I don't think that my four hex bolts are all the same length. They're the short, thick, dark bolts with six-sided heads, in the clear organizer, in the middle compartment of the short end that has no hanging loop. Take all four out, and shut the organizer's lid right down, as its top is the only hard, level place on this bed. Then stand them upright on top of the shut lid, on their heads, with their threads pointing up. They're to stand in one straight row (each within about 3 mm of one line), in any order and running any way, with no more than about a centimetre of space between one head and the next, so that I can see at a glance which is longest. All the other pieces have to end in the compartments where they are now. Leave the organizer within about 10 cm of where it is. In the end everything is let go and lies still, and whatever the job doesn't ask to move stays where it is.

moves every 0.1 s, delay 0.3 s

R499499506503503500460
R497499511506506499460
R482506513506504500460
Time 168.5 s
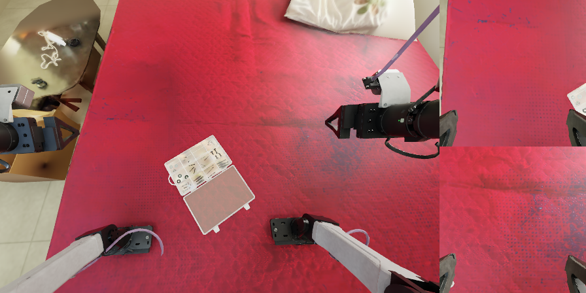C570 R578583296498588547600500503090 L399585289498589546600500506090

R466510511507500500469
R448516507506495501480
R438519504506491502495
R431522504506489503500
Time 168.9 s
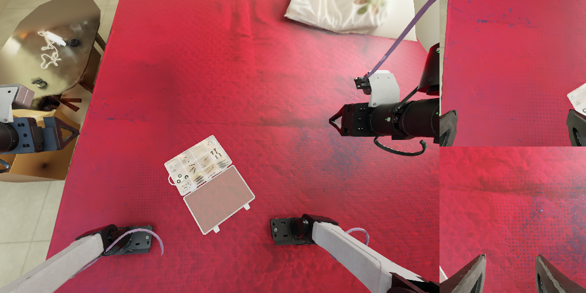C570 R573588299499588547600500504025 L399585289498589546600500506090

R430524504505488503500
R429524504505487503500
R428524505505487503500
R426527508505488504500
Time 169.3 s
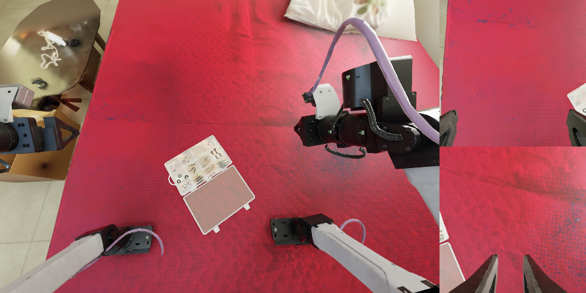C570 R549598297489588546597501522021 L399585289498589546600500506090

R425528509505489504500
R428531509504491505500
R430534508504493505500
R440542503502495503500
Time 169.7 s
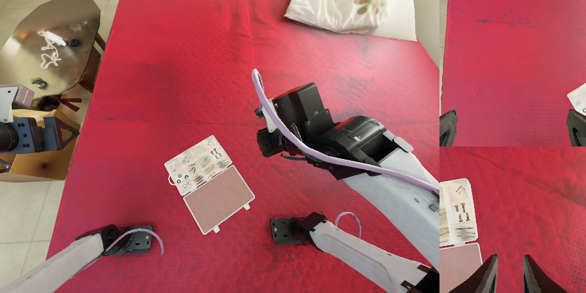C570 R525609296479588543591501541021 L399585289498589546600500506090

R449549498500496501500
R465547494499497498500
R476544493498498496500
R486530495498499497500
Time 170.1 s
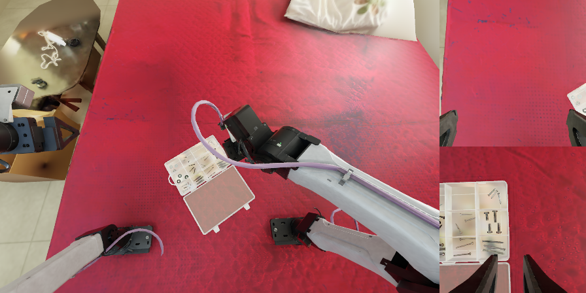C570 R505624295475589538586502551021 L399585289498589546600500506090

R492521496499500497500
R496511499
R497506499
R499504500
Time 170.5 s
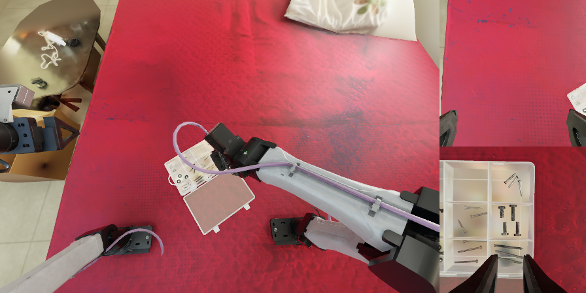C570 R500637292478592534584501554021 L399585289498589546600500506090

R500503500
R500504500
R500504500
R500504499
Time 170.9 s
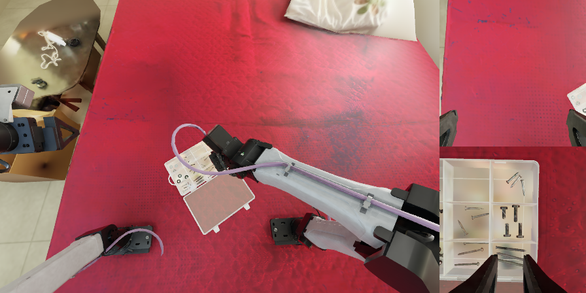C570 R499637292478591534584501554021 L399585289498589546600500506090

R500502499
hold
hold
hold
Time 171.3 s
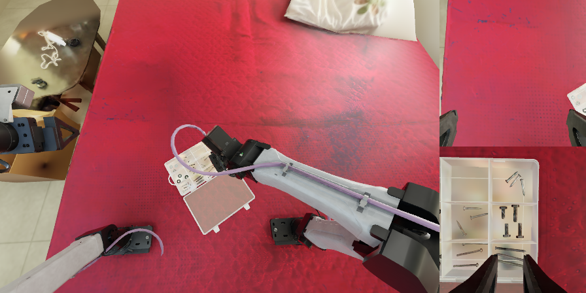C570 R499638292479592534585500553021 L399585289498589546600500506090

R496502503498498501490
R491504505497495502490
R488509516496497502494
R485509527496499502500
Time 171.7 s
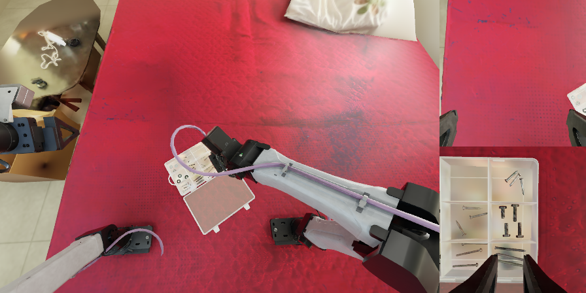C570 R499638292479592534585499553016 L399585289498589546600500506090

R486508529498500502500
R489508523498500501500
R492507512
R493505508498498500500
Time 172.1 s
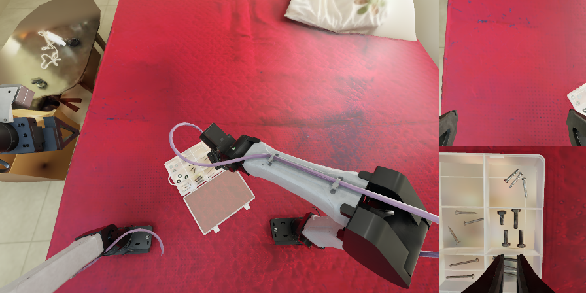C570 R497645297481594529585501552010 L399585289498589546600500506090

R494499506
R495495507
R496493505
R497493505
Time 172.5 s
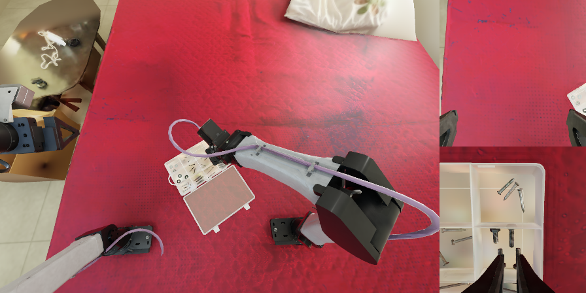C570 R496649298483595527585500552010 L399585289498589546600500506090

R497494504
R497494504
R498495503
R499498501
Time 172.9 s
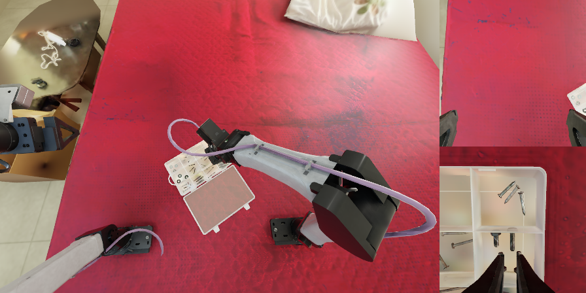C570 R496648299482595527585500553010 L399585289498589546600500506090

hold
hold
hold
hold
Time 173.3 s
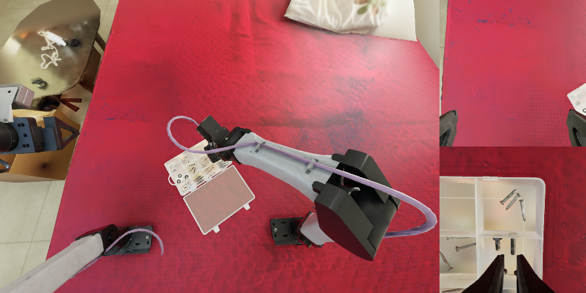C570 R495647300481594527584502554010 L399585289498589546600500506090

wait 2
R501503501499501500500
R501508502499501499500
R501515502498501497500
R499520502497501497500
R499519502497501497500
